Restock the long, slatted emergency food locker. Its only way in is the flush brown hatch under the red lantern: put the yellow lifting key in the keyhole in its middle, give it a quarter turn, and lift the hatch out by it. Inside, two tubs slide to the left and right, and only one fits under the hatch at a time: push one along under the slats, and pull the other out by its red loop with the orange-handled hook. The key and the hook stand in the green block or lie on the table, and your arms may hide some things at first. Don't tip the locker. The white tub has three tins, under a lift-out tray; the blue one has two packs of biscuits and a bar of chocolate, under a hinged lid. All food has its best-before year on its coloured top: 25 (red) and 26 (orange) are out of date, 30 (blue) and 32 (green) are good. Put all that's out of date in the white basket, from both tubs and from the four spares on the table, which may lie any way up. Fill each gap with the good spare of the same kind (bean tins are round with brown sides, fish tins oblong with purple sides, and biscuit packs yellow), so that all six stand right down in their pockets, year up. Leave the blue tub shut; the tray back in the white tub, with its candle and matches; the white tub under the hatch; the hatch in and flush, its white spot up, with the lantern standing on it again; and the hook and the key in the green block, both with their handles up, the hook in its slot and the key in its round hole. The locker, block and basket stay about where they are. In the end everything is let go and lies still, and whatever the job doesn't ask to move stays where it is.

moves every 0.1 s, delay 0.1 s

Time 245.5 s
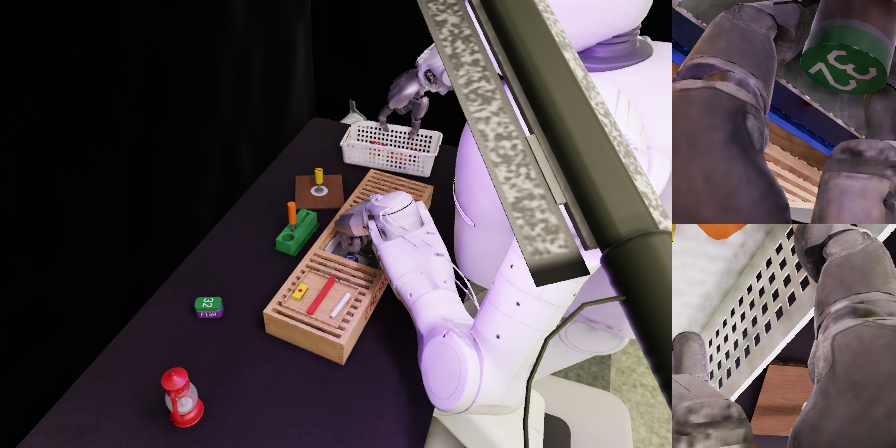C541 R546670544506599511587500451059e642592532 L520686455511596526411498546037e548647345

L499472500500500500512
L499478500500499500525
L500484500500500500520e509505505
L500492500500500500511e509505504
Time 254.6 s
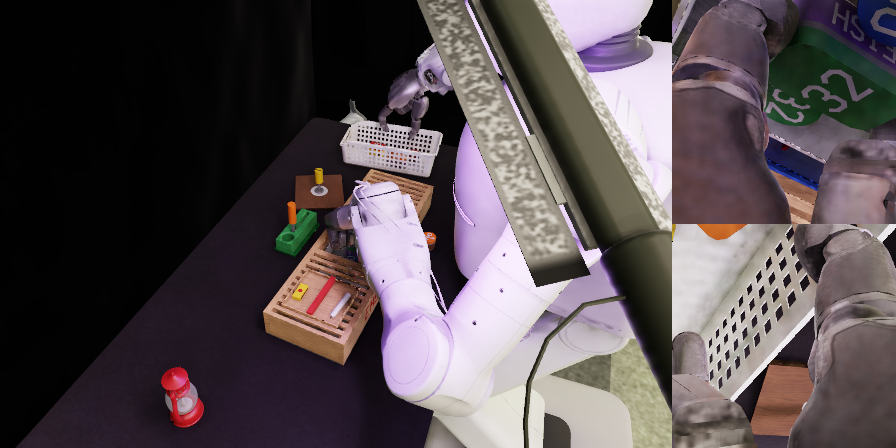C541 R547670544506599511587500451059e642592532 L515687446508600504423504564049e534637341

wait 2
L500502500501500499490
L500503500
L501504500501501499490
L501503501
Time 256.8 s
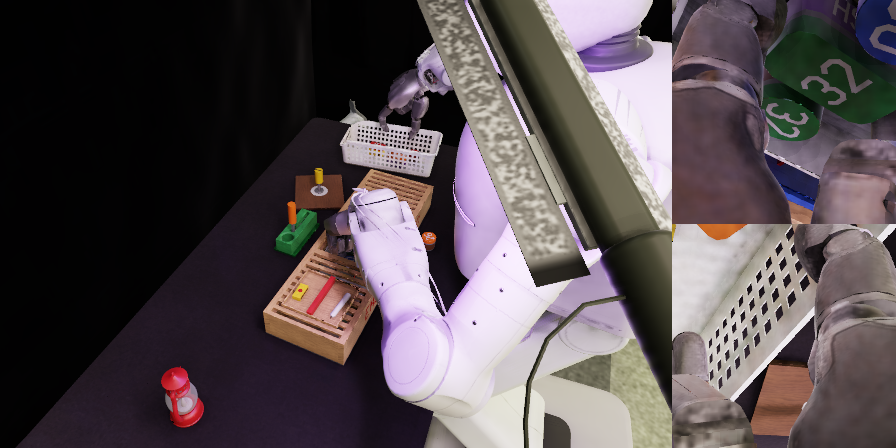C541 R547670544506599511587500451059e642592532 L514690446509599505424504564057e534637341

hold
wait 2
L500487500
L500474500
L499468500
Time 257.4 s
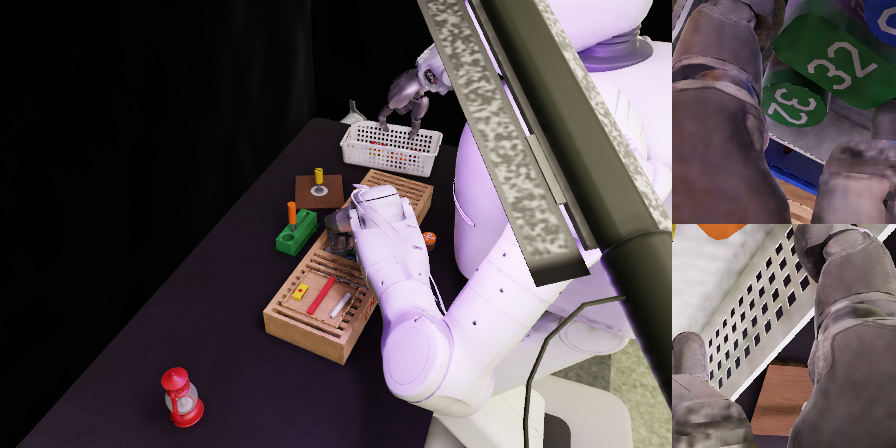C541 R547670544506599511587500451059e642592532 L515684446509599505424504565057e534637341

L499468500
L499475499500500500482
L499482499500500500482
L499487499500500500473
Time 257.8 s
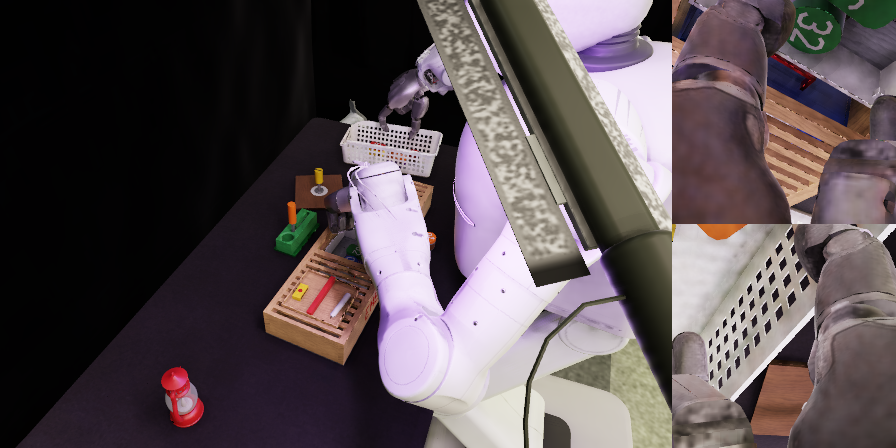C541 R547670544506599511587500451059e642592532 L515674446509599505424504565040e533636341

L500490500500500500483e503504502
L500495500500500500494e504504502
hold
hold
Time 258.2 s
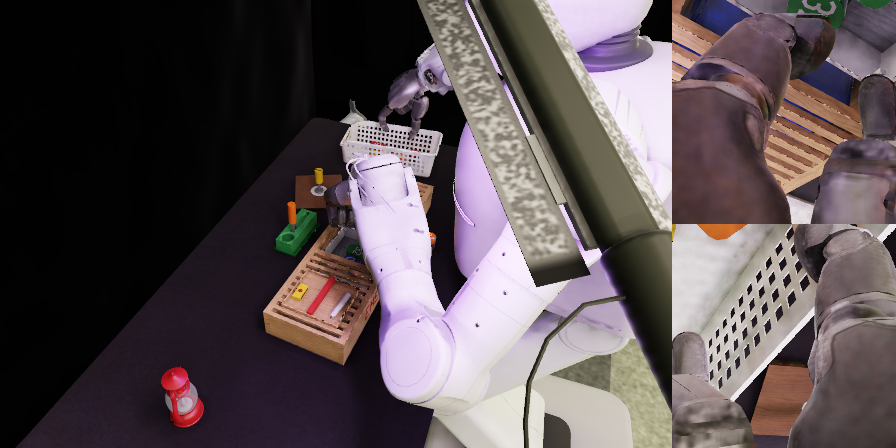C541 R547670544506599511587500451059e643592532 L515671446509599506424503565020e533637341

hold
R500499500500500500489
R500498500500500500489
R500499500500500500495
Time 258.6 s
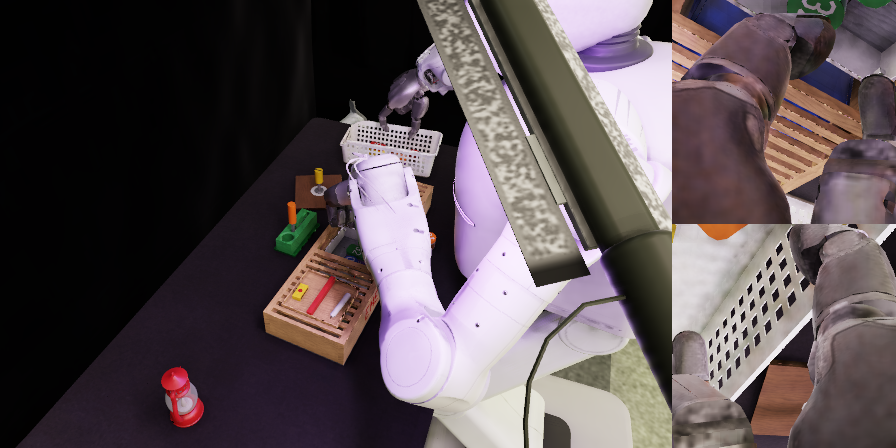C541 R547670544506599511587500451050e643592532 L515671446509599506424503565020e533637341

hold
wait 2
R498500491498498500500e499501500
R494500467494491500500e497502501
R492498437490483499500e495504501
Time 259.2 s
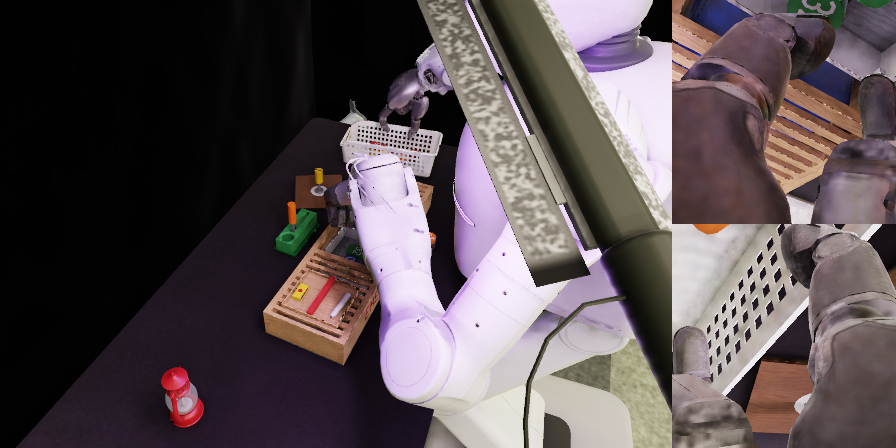C541 R545670538505600507590498456050e642592533 L515671446509599505424504565020e533637341

R495494415488477498500e492504502
R502490402486472498500e489503503
R511485400486470497500e488502503
R520482408488471497500e487500503
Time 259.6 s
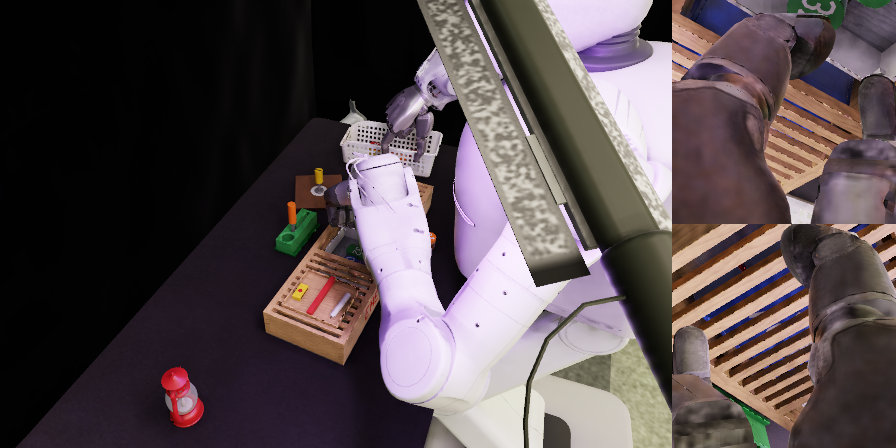C541 R546666498510599490599490496050e638593533 L515671446509599505424504565020e533637341

R526482423490474497500e488498503
R526485444493479497500e490498502
R517490467496487498500e494499502
R506496488499495499500e497500501
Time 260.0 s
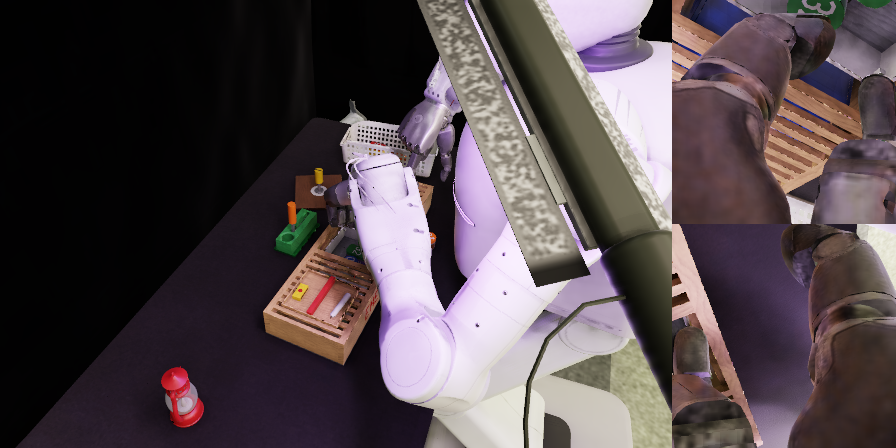C541 R556660474518597483595487527050e634593534 L515671446509599505424504565020e533637341

R501500498
hold
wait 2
R501506499501500501500e499501500
R503523496505501503500e496505500
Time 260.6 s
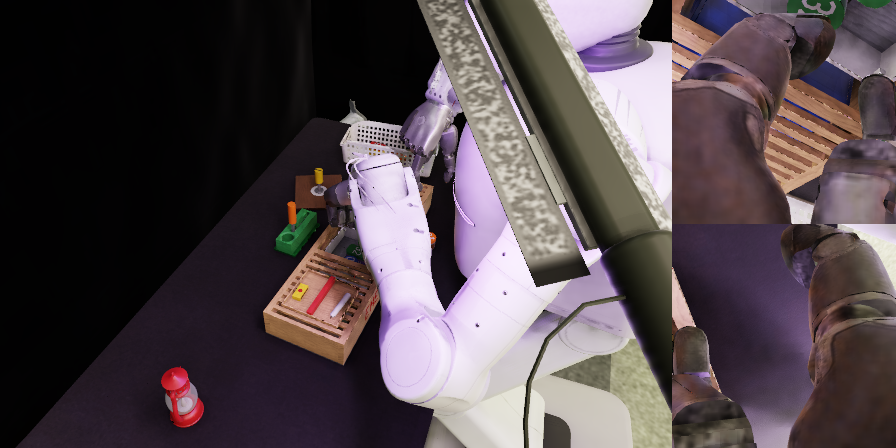C541 R556661473518597484595487528050e633594535 L515671446509599505424504565020e533637341

R505539491509501506500e492510500
R509544484509499509500e490514500
R512538478507498510500e491514499
R513527477504499509500e493512499
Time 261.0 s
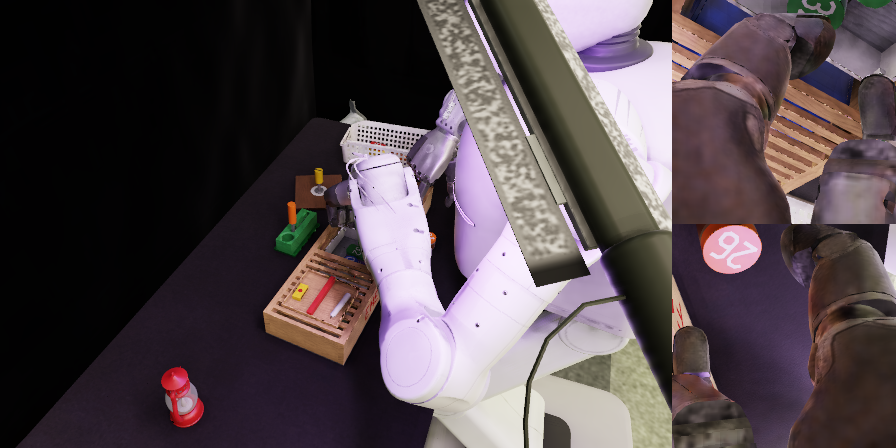C541 R560677467506600497596495527050e631598534 L515671446509599505424504565020e533637341

R509515484501499507500e496508499
R504505493e499503500
hold
hold
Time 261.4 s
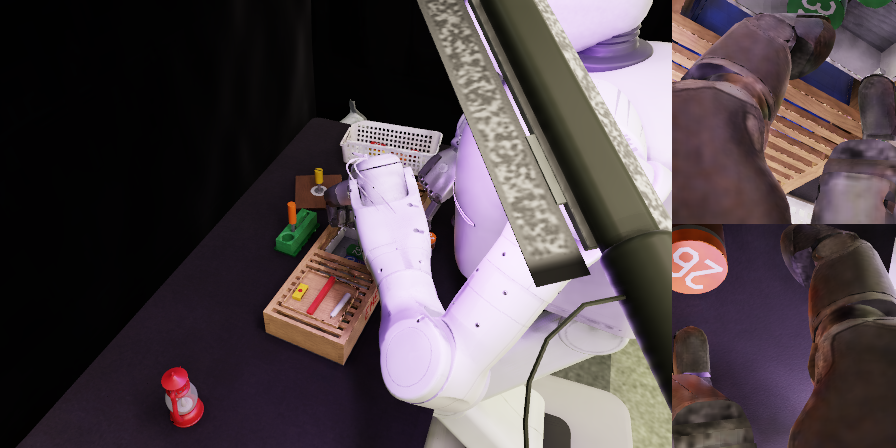C541 R562681463500600498596500528050e629601534 L515671446509599505424504565020e533637341

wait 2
R496504500502500500500
R494508499503500501500
R495508498503500501500
R496508498503500500500
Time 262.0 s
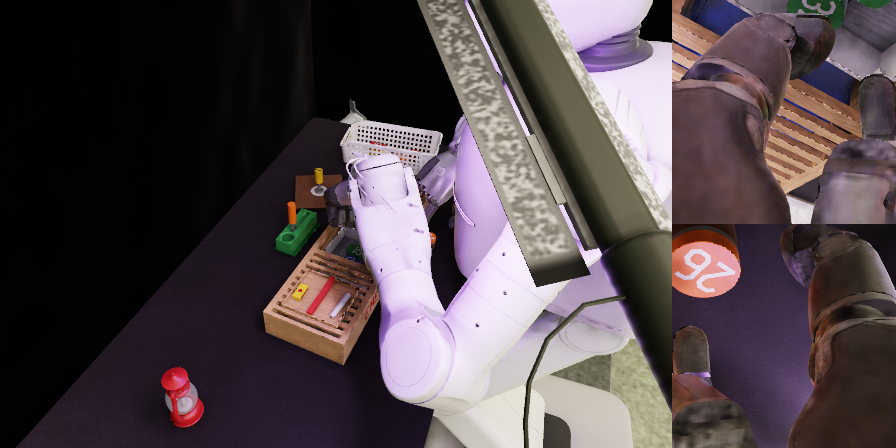C541 R560683463499600501596501528050e626602534 L515671446509599505424504565020e533637341

R495507499503500500500
R496506499503500501500
R497506499
R497505499502500500500
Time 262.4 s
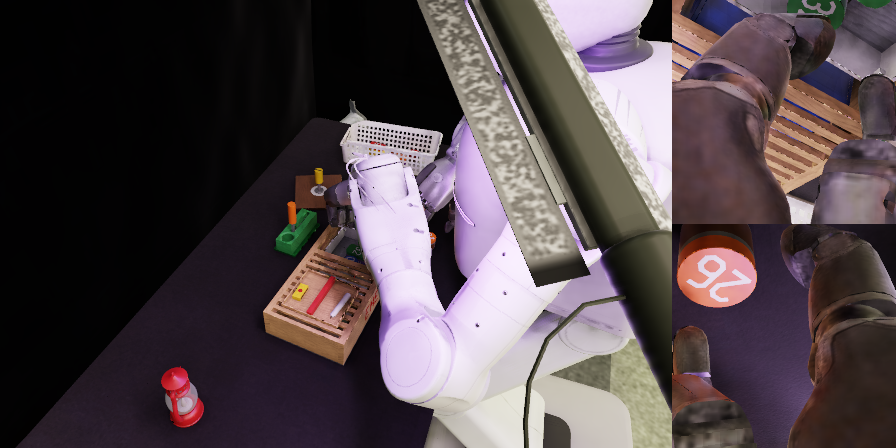C541 R558686462498600505596500528050e622605534 L515671446509599505424504565020e533637341

R498503500e490499501
R499503500e492497501
R498504500
R499505500
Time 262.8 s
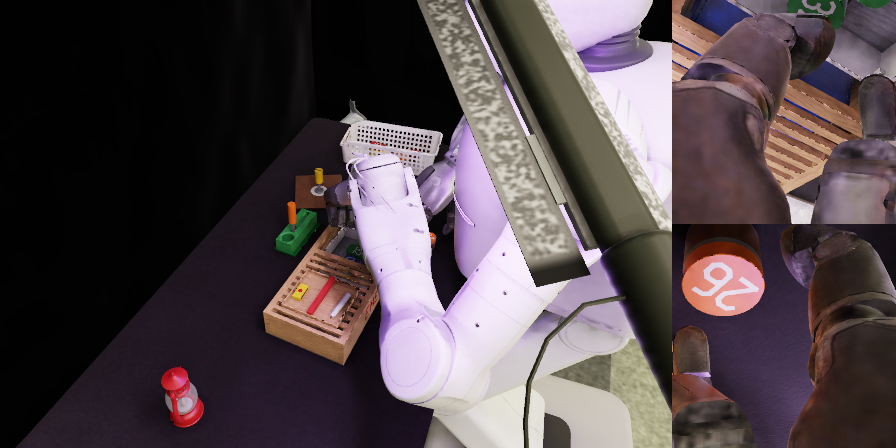C541 R557688462498600506596500528050e620605534 L515671446509599505424504565020e533637341

R499504500501500501500
R499503500
R500504499
R500504500
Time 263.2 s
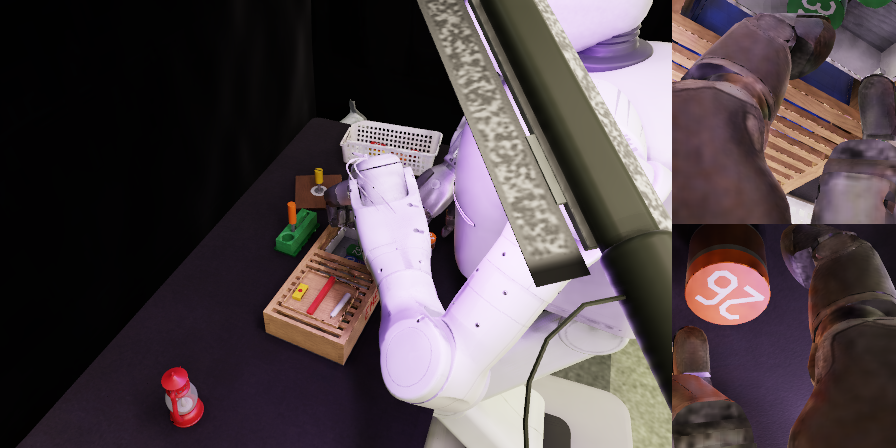C541 R557689462498600507596500528050e619606533 L515671446509599505424504565020e533637341

R499503500
R499503500e493499500
R500504499e492498500
R499503500
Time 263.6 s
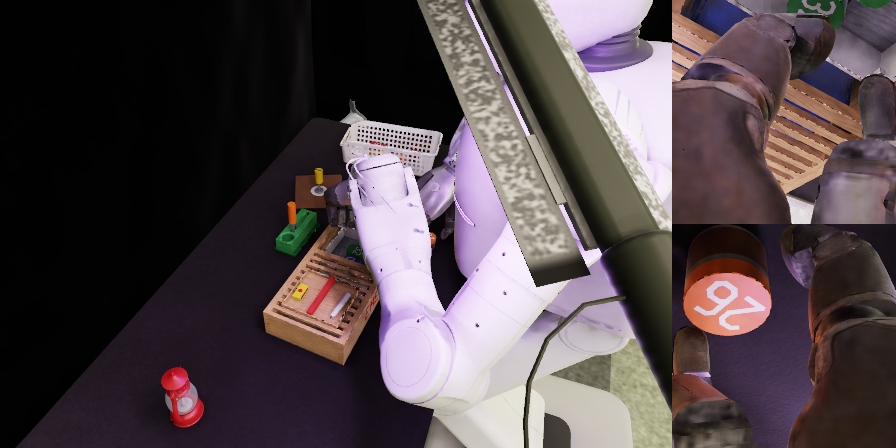C541 R557691462497600507596500528050e617606533 L515671446509599505424504565021e533637341

R499503500501501500500
R499504500
R500503500
hold
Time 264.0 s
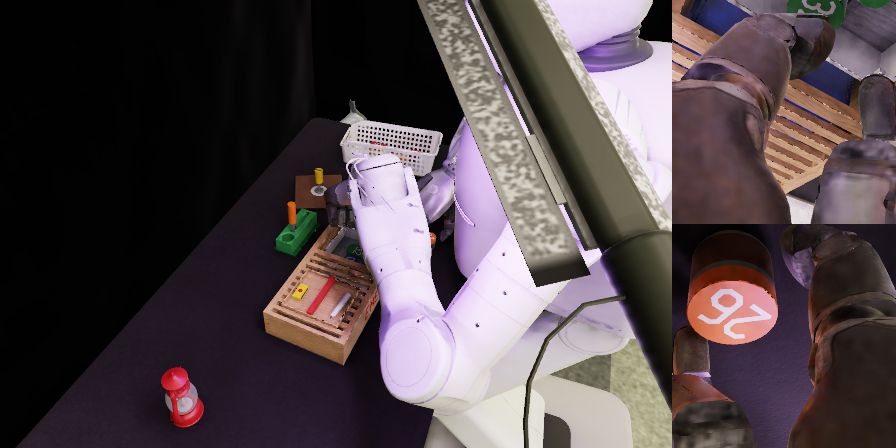C541 R557692462497600508596500527050e616606533 L515671446509599505424504565021e533637341

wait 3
R501499500
R501498501
R501498502500500500461
R501499501500499500461
R500500500500499500484
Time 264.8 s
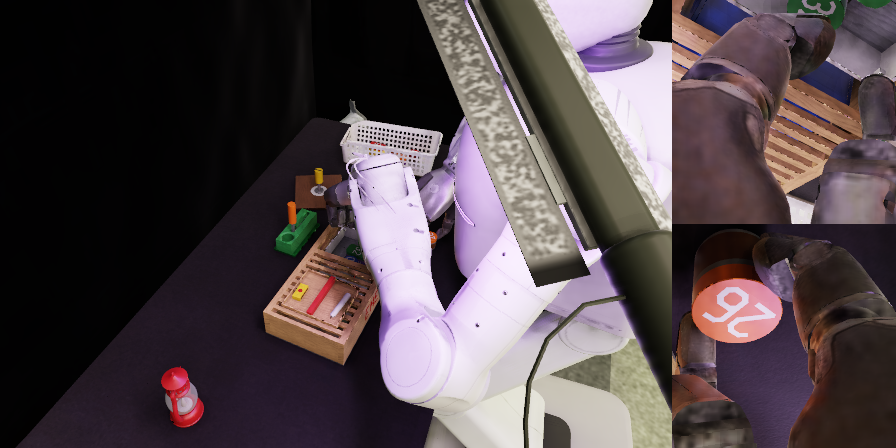C541 R557692462497600508596500527030e616606533 L515671446509599505424504565021e533637341

R500500500500500500484
R500499499500500500484
hold
hold
R500492500
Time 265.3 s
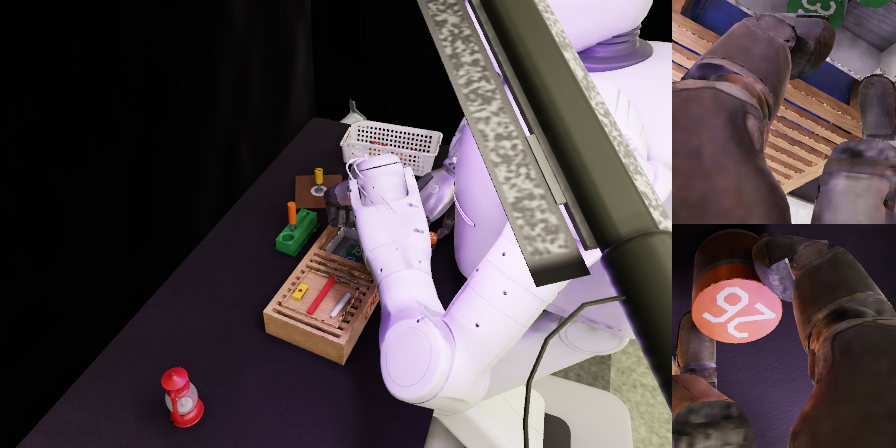C541 R557692462497600508596500527030e617605533 L515671446509599505424504565021e533637341

R500484500
R500482500
R500483500
R500491500
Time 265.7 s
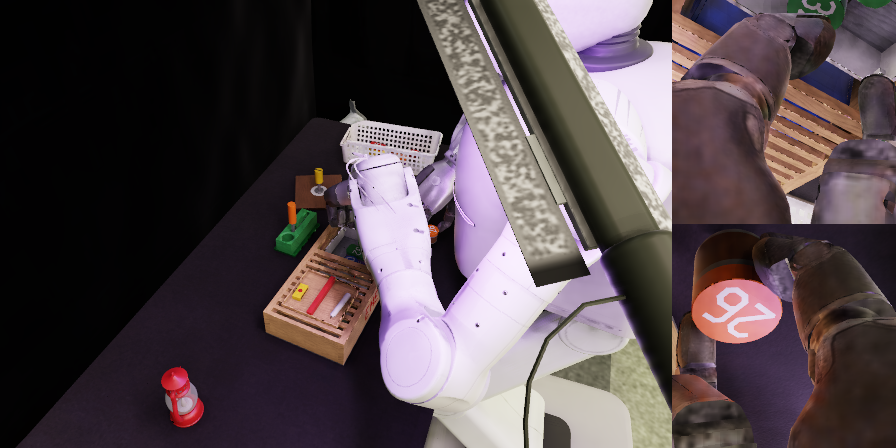C541 R557685462497600508596500527030e618604534 L515671446509599505424504565021e533637341

hold
hold
hold
R502500501499500499490e503499500
R505499503496502496490e510498500
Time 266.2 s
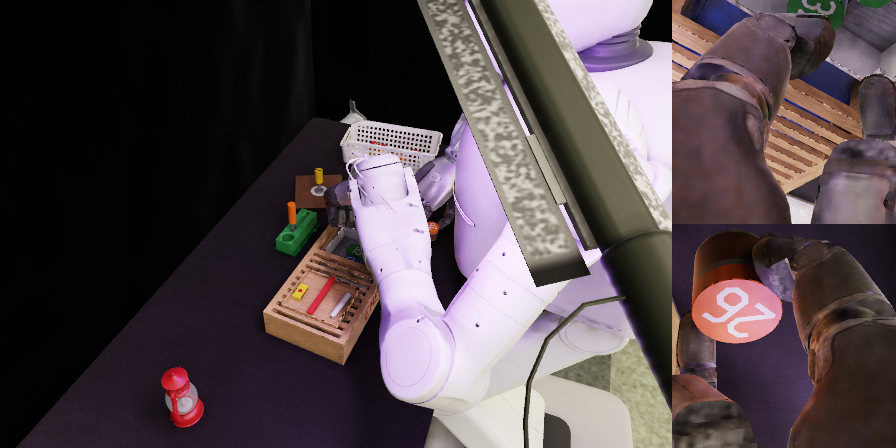C541 R557684462498600508596500527030e621602534 L515671446509599505424504565021e533637341

R509497506493504494490e520497500
R513494510490505492490e528493500
R516490513487505490490e534488499
R518486517486505490490e537483497
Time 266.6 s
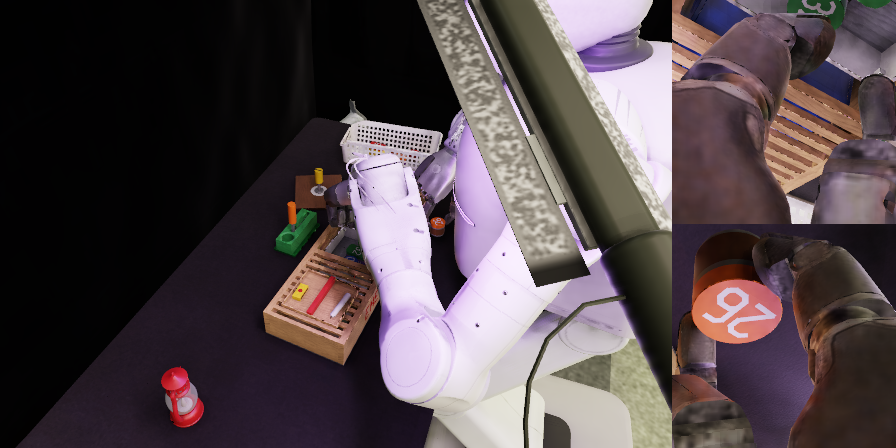C541 R562681466510599492597492522030e630599534 L515671446509599505424504565021e533637341

R520481521487505491490e538477495
R521476524488504493490e537471494
R522472525488502494490e533466492
R521469524490500495490e527464491
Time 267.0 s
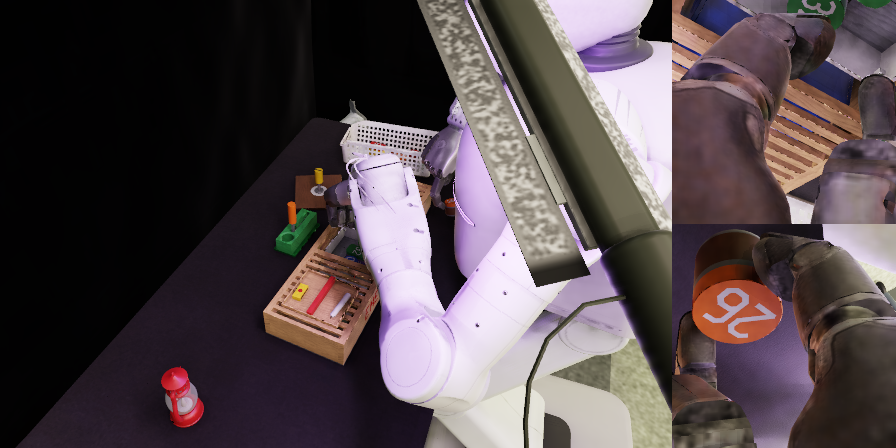C541 R571671475521594472597485520030e644588532 L515671446509599505424504565021e533637341

R519468521492499496490e520463491
R518470517493498496490e513464491
R514474513495497498490e508469492
R511480509497497499490e504477494
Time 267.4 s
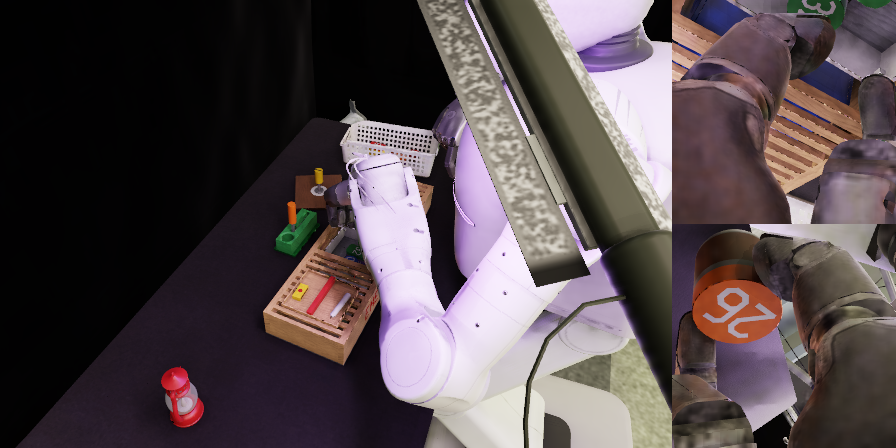C541 R578658482526590463595483524030e651575528 L515671446509599505424504565021e533637341

R507488505498498499490e502486496
R502496502e500495499
hold
hold
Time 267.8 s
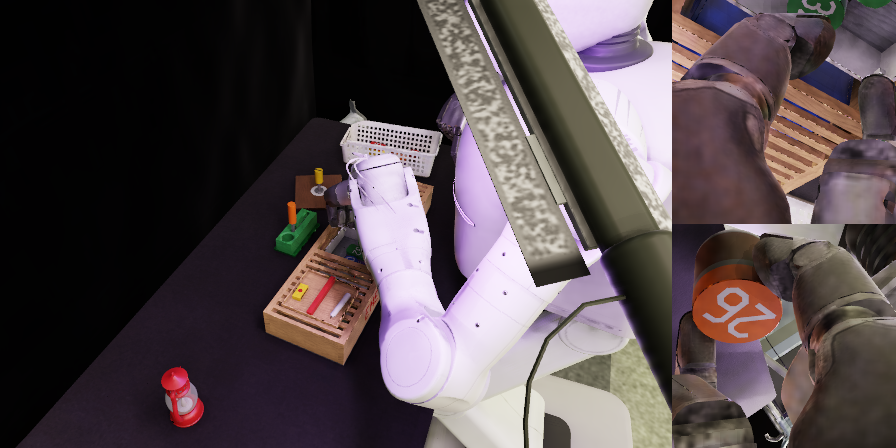C541 R580655484527589462595482526030e652571527 L515671446509599505424504565021e533637341

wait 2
R495503508503501501490e499503501
R481513533510504504490e498511503
R464523564519509507490e495520506
R453525588525513509490e492526508
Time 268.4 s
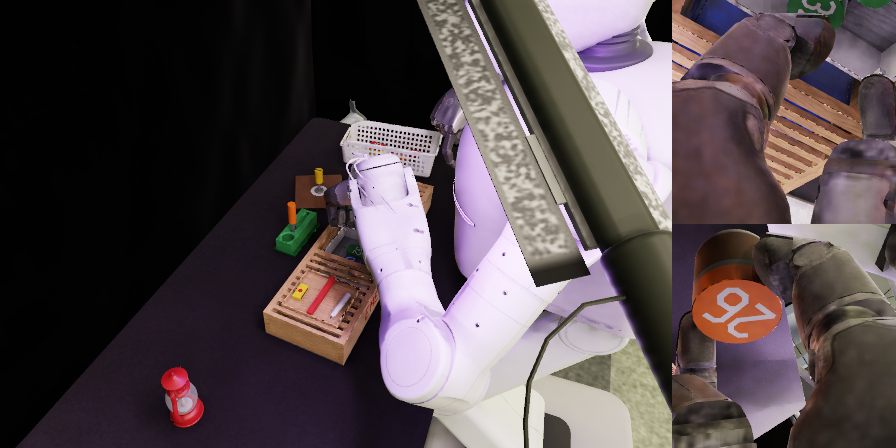C541 R572661498520595475597484517030e651575528 L515671446509599505424504565021e533637341

R450521602529515510490e488529508
R453514603529515509490e485528508
R460506595526514508490e483524507
R470500575520511506490e485518505
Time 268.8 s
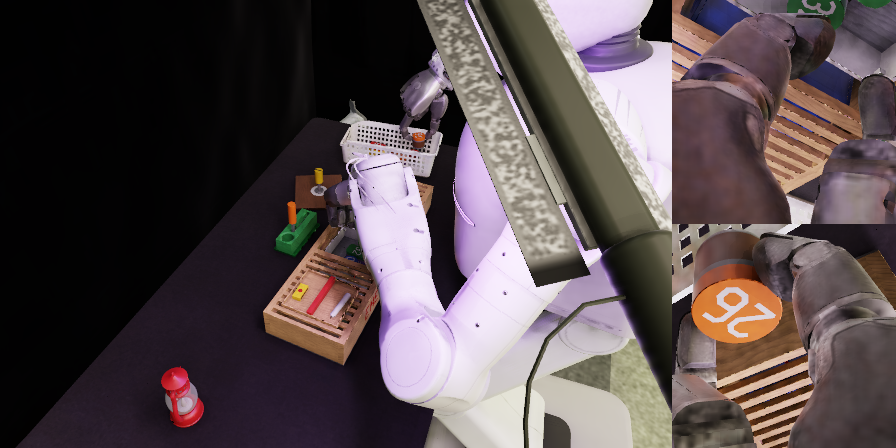C541 R553667541506599514599496491030e646585531 L515671446509599505424504565021e533637341

R483498545512507504490e490511503
R494499517505503502490e497504501
R499500504
hold
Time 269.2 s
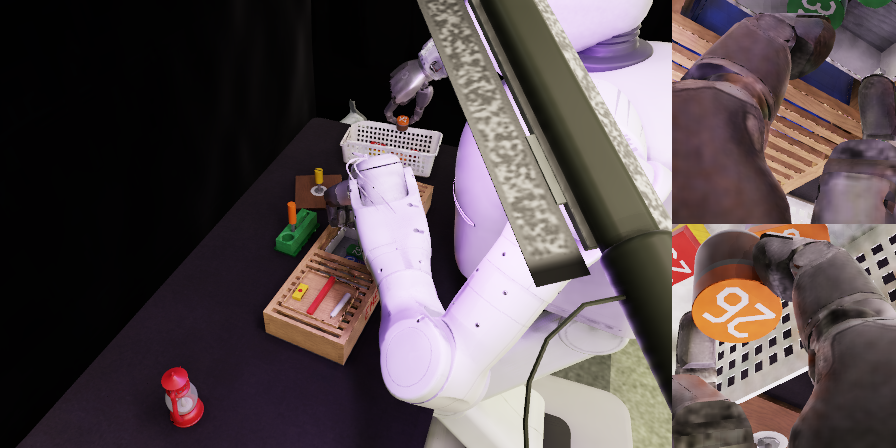C541 R549667553503597524599500484030e643589532 L515671446509599505424504565021e533637341

hold
hold
R497519504e493510502
R496558508e480528503
R498567505e478532502
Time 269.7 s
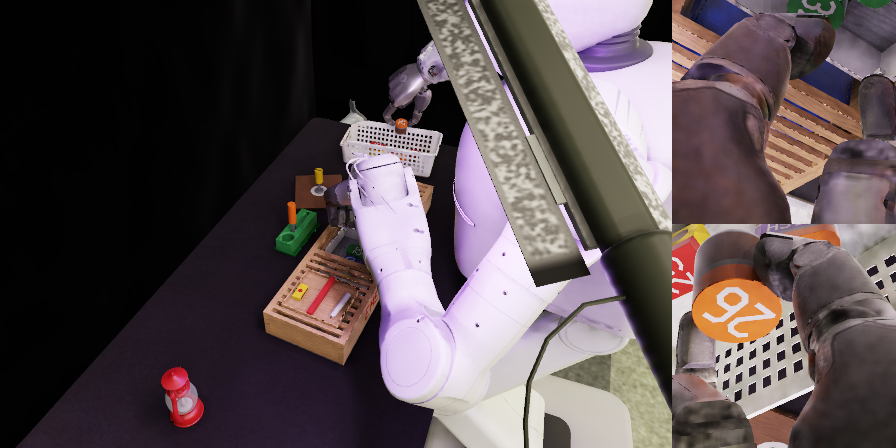C541 R548678555503597524599501484030e641592533 L515671446509599505424504565021e533637341

R500535500e489517500
R500507499
hold
hold
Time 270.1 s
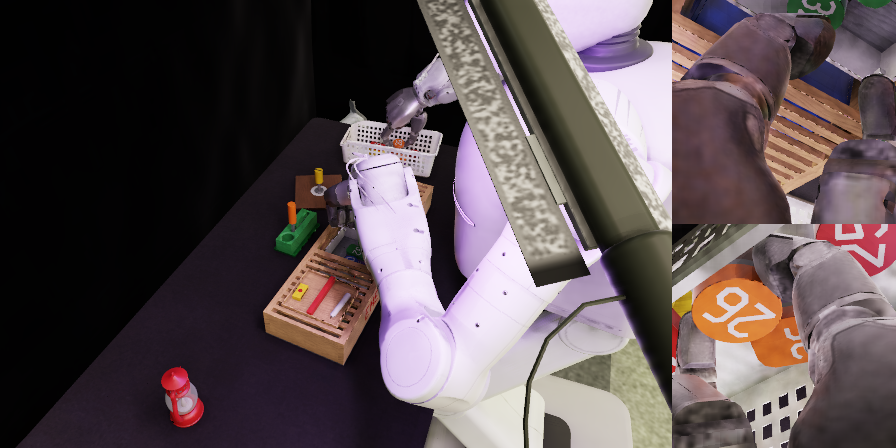C541 R548687555503597524599500484030e637598533 L515671446509599505424504565021e533637341

hold
R500500501500500500514
R500500501500500500512
R500500500500500500507
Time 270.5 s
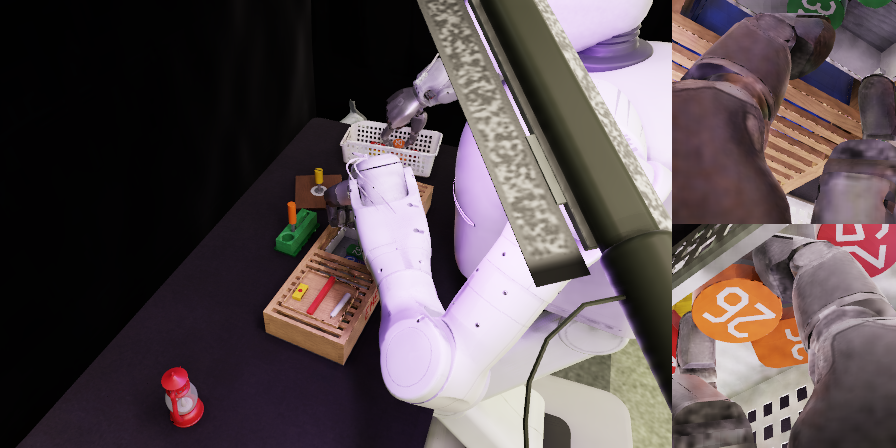C541 R548687555503597524599500484036e637598533 L515671446509599505424504565021e533637341

hold
hold
hold
R500489500
R500478500
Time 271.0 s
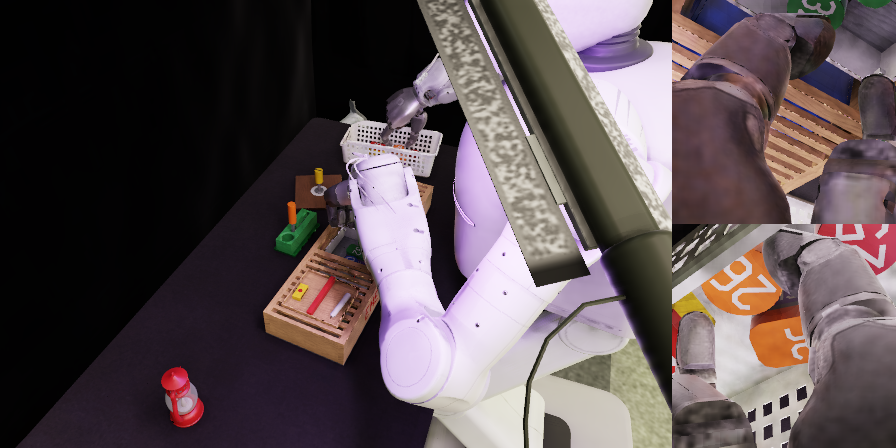C541 R548685555503597524599501484036e638597533 L515671446509599505424504565021e533637341

R500471501
R500468500
R500473500500500500509
R501479500500500500509
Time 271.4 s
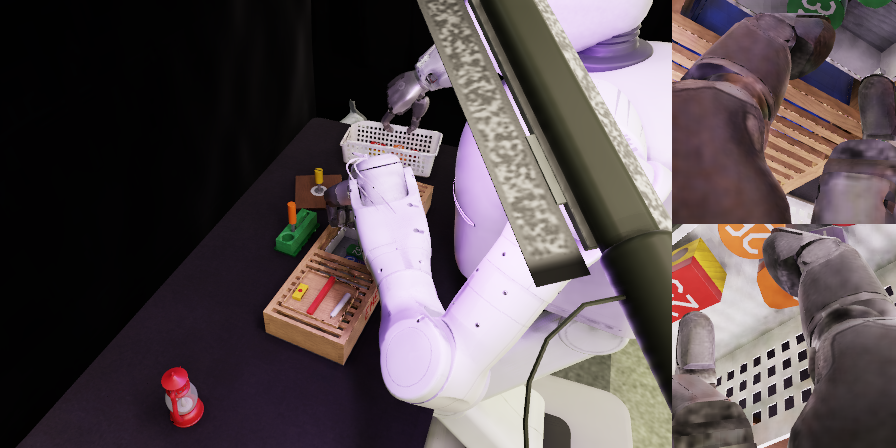C541 R548673555503597524599501484039e640593533 L515671446509599505424504565021e533637341

R501489500499500499505
R500497500
hold
hold
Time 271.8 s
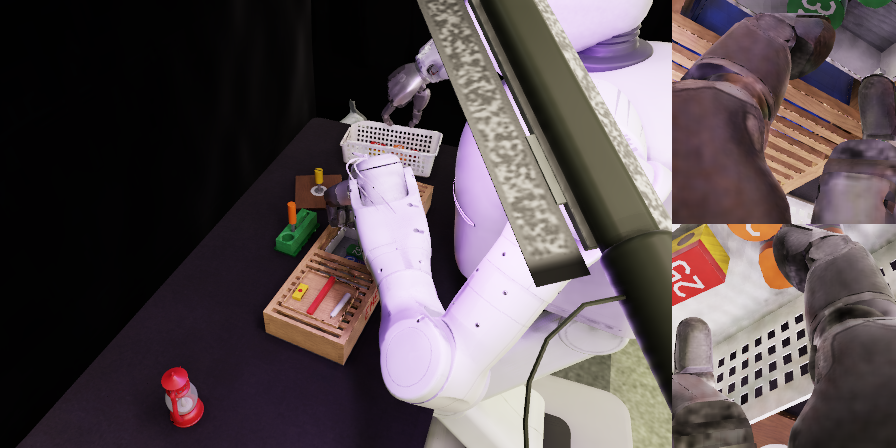C541 R548670555504597524599500485043e641591533 L515671446509599505424504565021e533636340

hold
L492498493503498496500e500495490
L475490477510495489500e500482468
L460477466516492487500e500469454
L464474471514494492500e501472462
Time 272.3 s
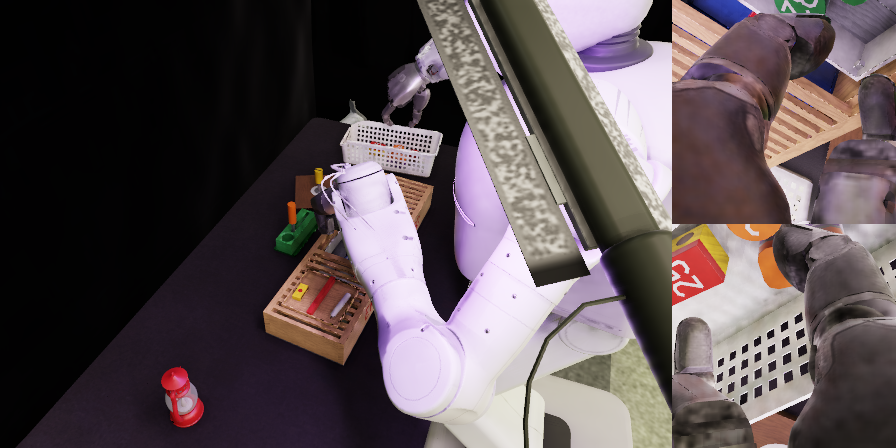C541 R548670555504597523599500484043e641591533 L506666438522595520421505560021e533632333

L483487487506497498500e501487484
L497498497
hold
hold
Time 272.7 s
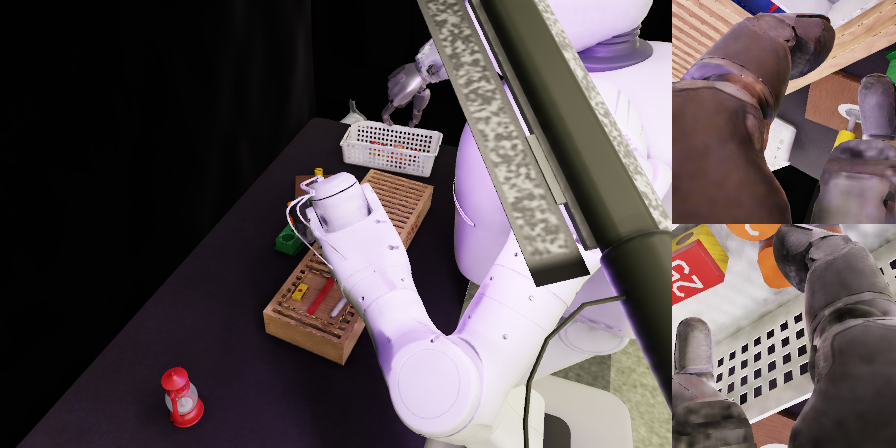C541 R548670555504597523599500484043e641591533 L501663435523594526419504559021e534626325

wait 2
L498502494501500499500e502496494
L492509477502499499500e507486480
L487515457502498499500e512473467
L485516445501499500500e514462462
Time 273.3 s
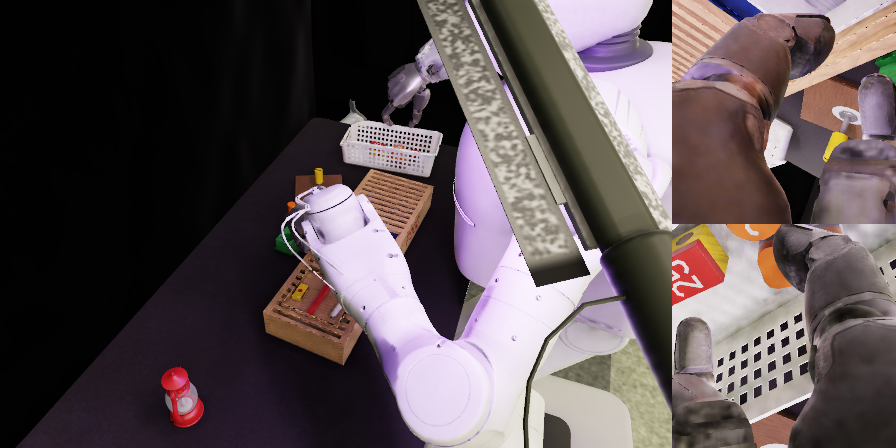C541 R548670555504597523599500484043e641591533 L498666426524593529418503558021e536620319

L487511443501501502500e513457465
L490506450500502503500e510459473
L494502467e506472485
L498500487e502489494
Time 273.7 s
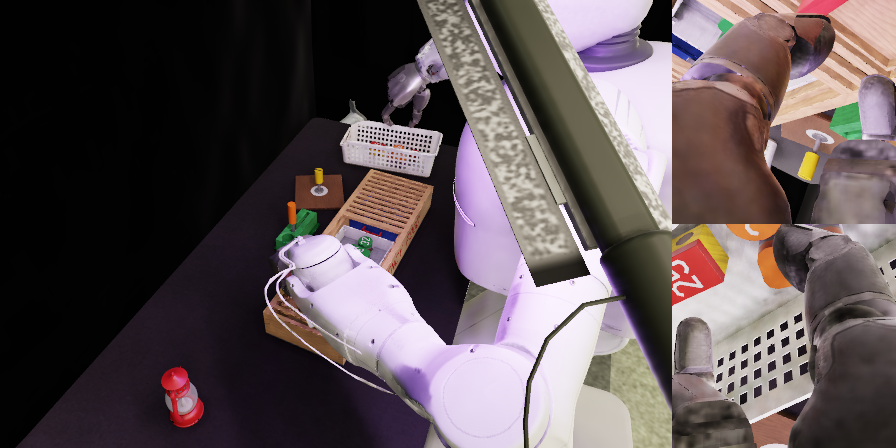C541 R548670555504597523599500484043e641591533 L494669406521593529419500559021e540607308

L500500498
hold
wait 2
L502509503e500507503
L507526509e501520508
